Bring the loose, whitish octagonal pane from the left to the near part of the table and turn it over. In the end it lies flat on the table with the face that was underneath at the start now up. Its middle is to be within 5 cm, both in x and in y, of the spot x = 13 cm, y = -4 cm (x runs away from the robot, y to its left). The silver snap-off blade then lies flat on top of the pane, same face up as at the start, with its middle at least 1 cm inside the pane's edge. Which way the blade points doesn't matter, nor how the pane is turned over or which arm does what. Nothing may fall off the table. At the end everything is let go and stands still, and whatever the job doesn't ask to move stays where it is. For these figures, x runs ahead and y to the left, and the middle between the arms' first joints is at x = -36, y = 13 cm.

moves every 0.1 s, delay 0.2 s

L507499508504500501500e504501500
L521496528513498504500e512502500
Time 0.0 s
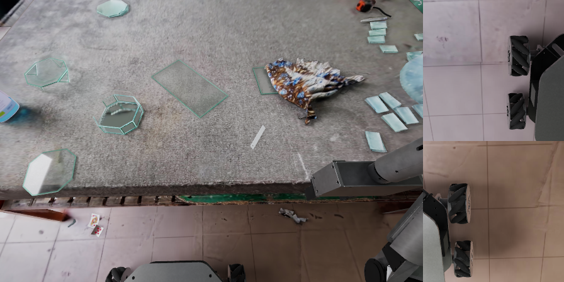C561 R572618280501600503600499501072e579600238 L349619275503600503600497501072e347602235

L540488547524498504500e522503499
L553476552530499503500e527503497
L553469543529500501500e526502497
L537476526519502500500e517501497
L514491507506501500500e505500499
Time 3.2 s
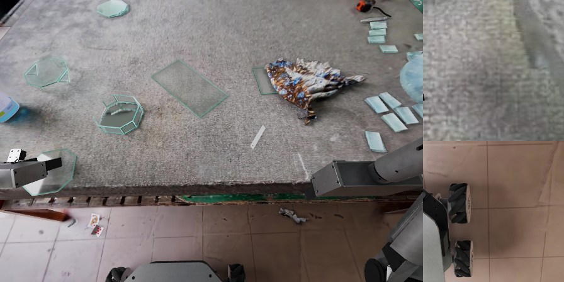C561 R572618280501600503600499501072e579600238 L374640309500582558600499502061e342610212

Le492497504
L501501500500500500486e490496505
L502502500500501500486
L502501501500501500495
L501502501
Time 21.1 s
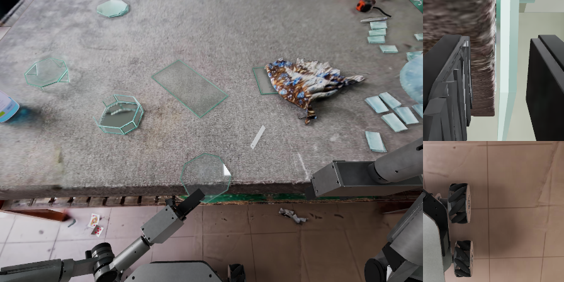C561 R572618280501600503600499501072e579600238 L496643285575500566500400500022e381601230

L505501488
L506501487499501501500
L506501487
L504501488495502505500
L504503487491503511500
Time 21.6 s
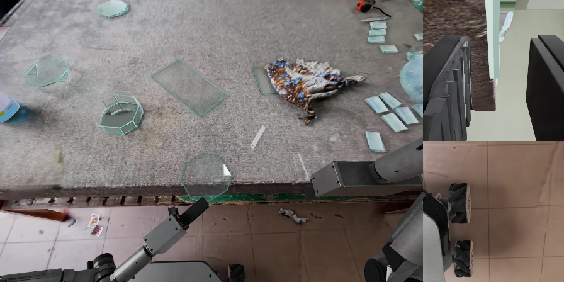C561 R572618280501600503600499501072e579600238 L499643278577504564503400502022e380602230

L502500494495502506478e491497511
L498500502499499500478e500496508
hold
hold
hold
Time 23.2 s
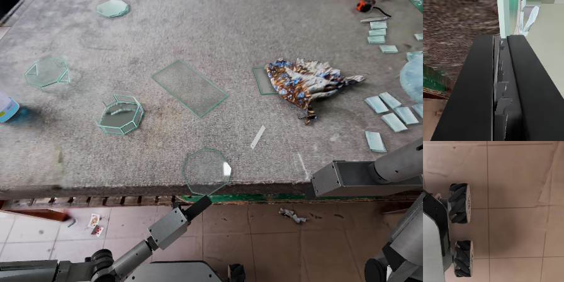C561 R572618280501600503600499501072e579600238 L500644283577513562510401509000e379598236

L500500505
L500500504
L500500504
L500500503
L500500503e501495507
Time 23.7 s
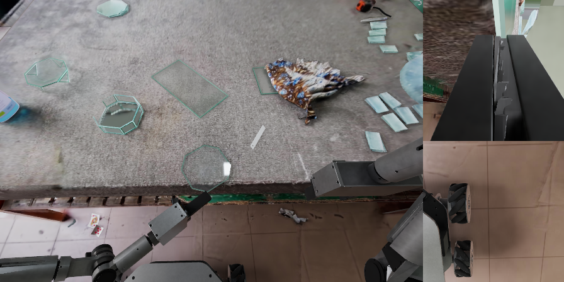C561 R572618280501600503600499501072e579600238 L500643285577513563510401509000e379597237

L500500503e502495507
L500501502
L500500502
L500500502
L500501503
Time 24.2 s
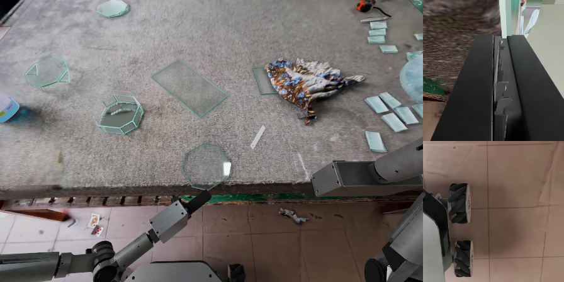C561 R572618280501600503600499501072e579600238 L500644286577513562510401509000e380596239

L500500503
L500500502
L500500502
L500500502
L500500502e501495506
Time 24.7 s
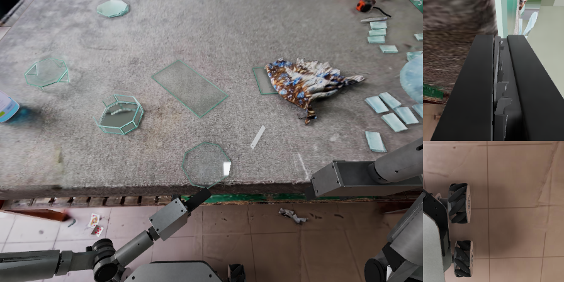C561 R572618280501600503600499501072e579600238 L500643288577513563510401509000e381595240

L500500502e502495506
hold
hold
hold
hold
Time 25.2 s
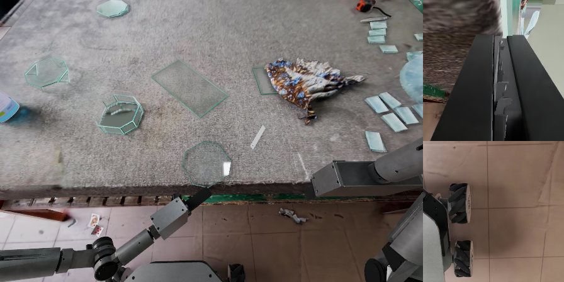C561 R572618280501600503600499501072e579600238 L500644288577514562510401509000e379595240

L497501496e495501501
L489501486e487505499
L480501474e477509497
L472500466501499499500e470512493
L466495462501498498500e466513490
L463492466500497499500e463512489
L463490471499496499500e465510489
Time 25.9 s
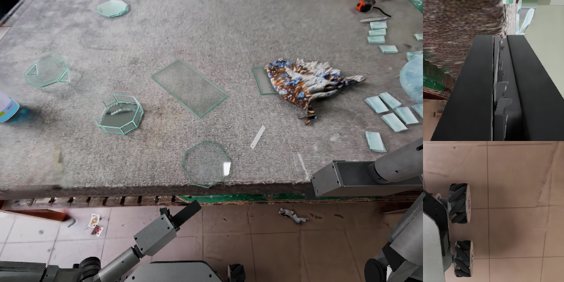C561 R572618280501600503600499501072e579600238 L489642274576511564508401507000e370599238

L470490478499497499500e473507491
L481494488500498500500e483504494
L492499497e494501497
L499500499
hold
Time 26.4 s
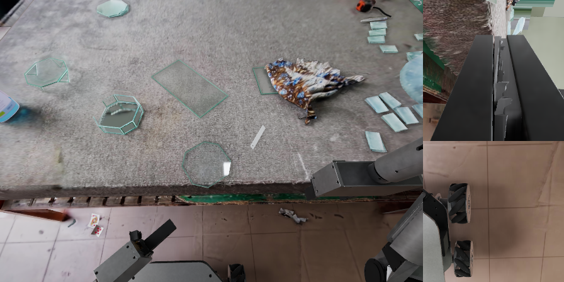C561 R572618280501600503600499501072e578600238 L476638265573510567507400507000e358602234

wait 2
R497500508501502500500e497499504
R488499531505506500500e488495513
R476496557509510499500e478490524
R466491574512513498500e470484532
R460485582514514497500e466479535
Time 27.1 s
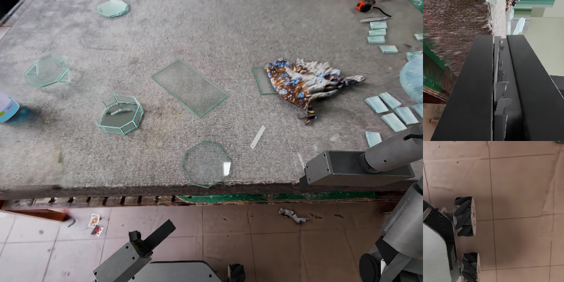C561 R565618297504599513599498488072e571596245 L476638265573510567507400507000e357602234

R457479583516513497500e464475534
R460475573516512497500e468475528
R467475557514509497500e474478522
R480482533509504498500e484486512
R492492512504501499500e494495504
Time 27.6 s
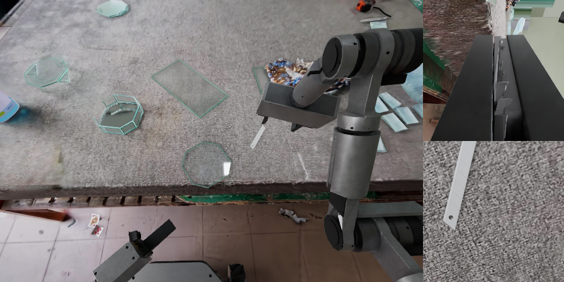C561 R545607334514591538594500466072e558588258 L476638265573510567507400507000e357602234

R498499502
hold
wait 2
R500509501500502501500e499503497
R501533505500508501500e497512490
R502560505499513501500e495520481
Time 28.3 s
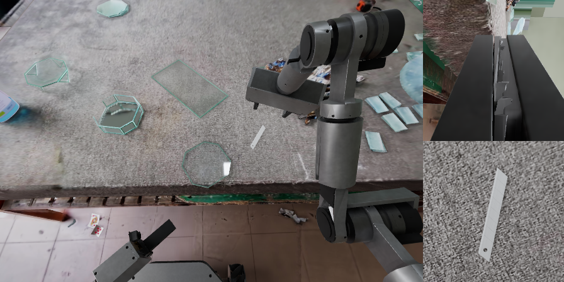C561 R544607337515590540594500465072e554587258 L476638265573510567507400507000e357602234

R503573500499513500500e495524476
R503569496500511500500e496522476
R501548493499507500500e497515483
R500520495e499505494
R499503499
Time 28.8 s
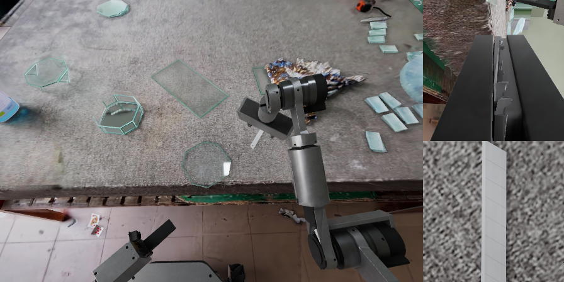C561 R545639336522591535584500445072e553595250 L476638265573510567507400507000e357602234

R500500500
hold
hold
R500501501500500500485
R500502501500500500485
R500502501500500500495
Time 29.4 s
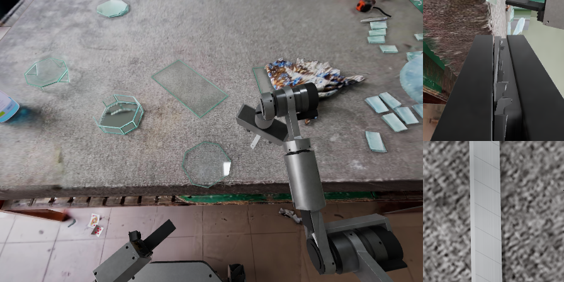C561 R545640337523591535584500445060e552596249 L476638265573510567507400507000e357602234

R500501502
R499501501500500500482
R499502501500500500482
R500502502500500500495
R500502502
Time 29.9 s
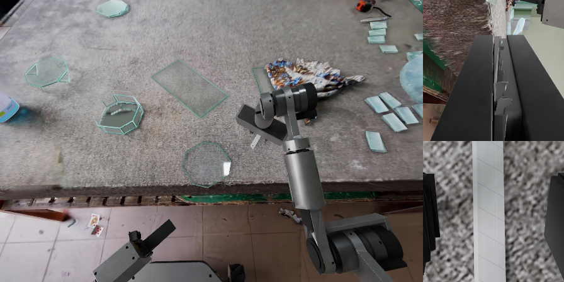C561 R545641337523591535584500445042e552596249 L476638265573510567507400507000e357602234

hold
hold
hold
hold
R500502500500500500480
R500503500500500500480
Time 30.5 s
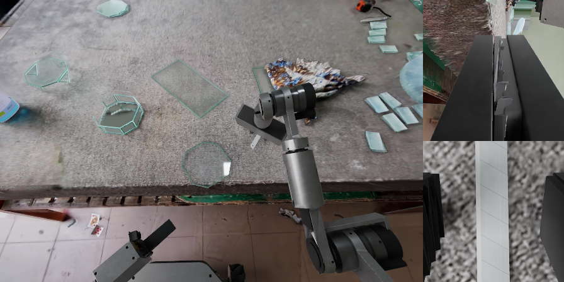C561 R545641338523591535584500445035e552596249 L476638265573510567507400507000e357602234

R500503500500500500494
hold
R500501500500500500491
R500500500500500500491
hold
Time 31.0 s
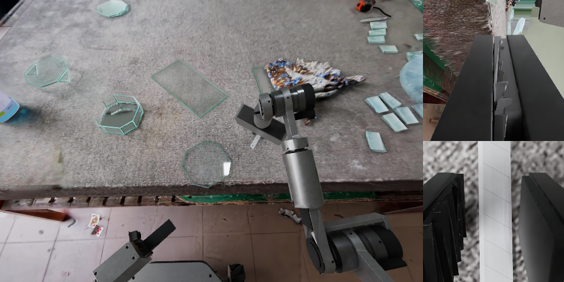C561 R545642338522591536584501445018e552596249 L476638265573510567507400507000e357602234

hold
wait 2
R500500500500500500494
R500500500500500500494
hold
hold
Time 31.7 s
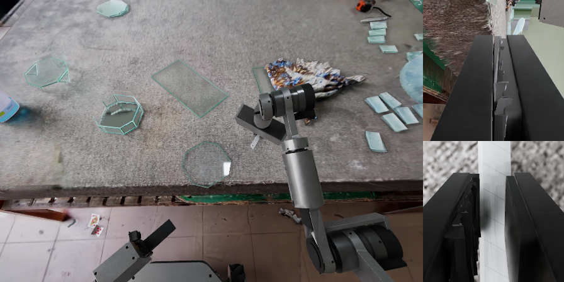C561 R545642338522591536584501445010e552596249 L476638265573510567507400507000e357602234

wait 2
R500495497
R500489495
R500487495
R500488495
R500488496
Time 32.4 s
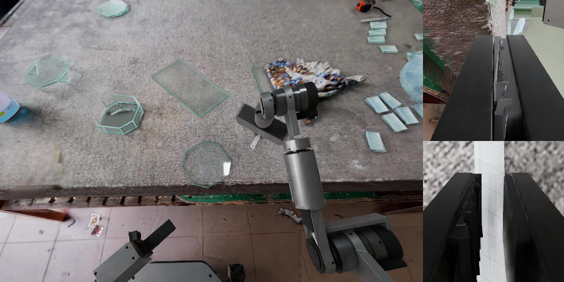C561 R544638336522591535583501445009e552596249 L476638265573510567507400507000e357602234

R500487496
R500490496
R500497499
hold
hold
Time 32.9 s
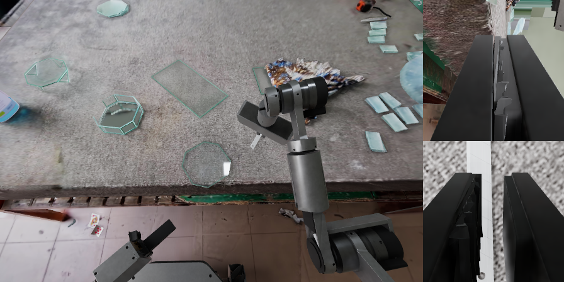C561 R545634334523591535583501445009e552596249 L476638265573510567507400507000e357602234

hold
R500498499500500500520
R500496498500500500520
R500495498500500500526
R500496498500500500522
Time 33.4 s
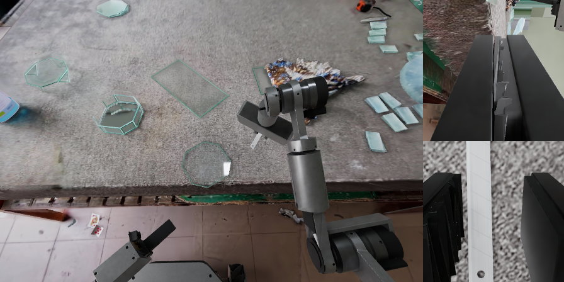C561 R545633333523591535583501445038e552596249 L476638265573510567507400507000e357602234

R500496499500500500526
R500496499500500500521
R500497499
hold
hold
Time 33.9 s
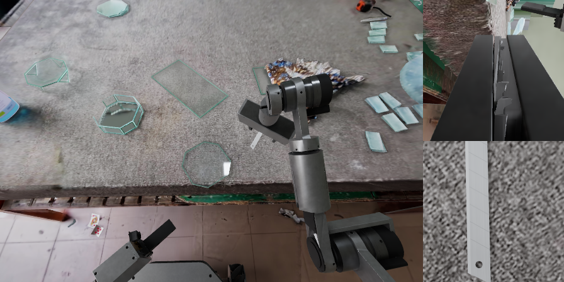C561 R545631333522591535583501445072e553594250 L476638265573510567507400507000e357602234

hold
R499484504500495500500e502494507
R498447509500486500500e506479523
R498422510500480499500e508467533
R499435507501484499500e506471527
R500470504501494500500e502487512
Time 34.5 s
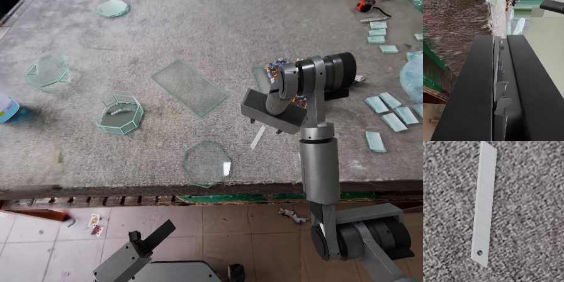C561 R544608335516591539593499464072e554589256 L476638265573510567507400507000e357602234

R500495501
hold
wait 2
R500510502500502500500e500504496
R501535505500508501500e497514488
R501562505500513501500e495523479
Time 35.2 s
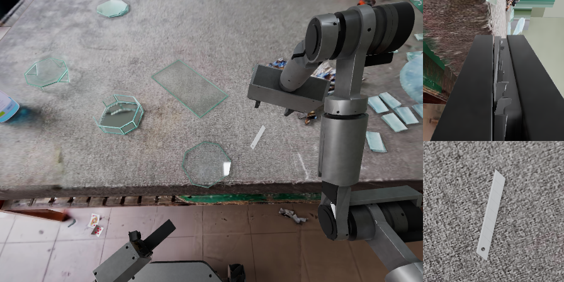C561 R544605337514591540594500466072e555586259 L476638265573510567507400507000e357602234

R502578500500514500500e494527473
R501575494499512500500e494524474
R500551492499508500500e496515482
R500520495499503500500e499506493
R499504498
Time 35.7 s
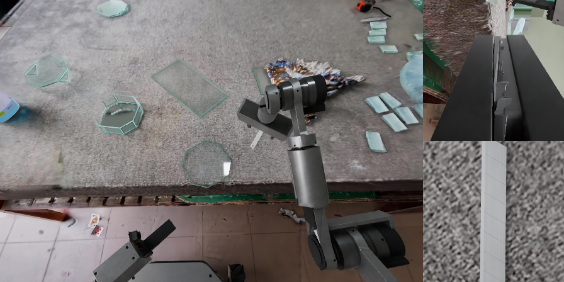C561 R545639336522591536584501446072e553595250 L476638265573510567507400507000e357602234

hold
hold
hold
R501501501500500500484
R500501501500500500484
R500501501500500500495
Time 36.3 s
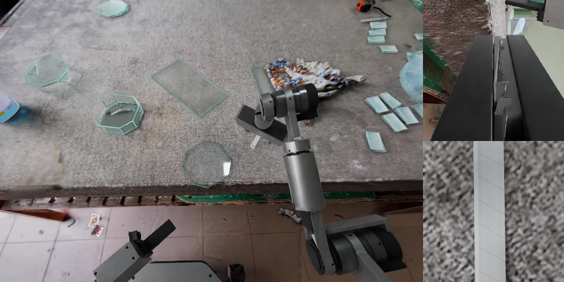C561 R544640336522591535584501446062e552596248 L476638265573510567507400507000e357602234

R500502501
R500502501500500500482
R500502502500500500483
R501502502500500500495
hold
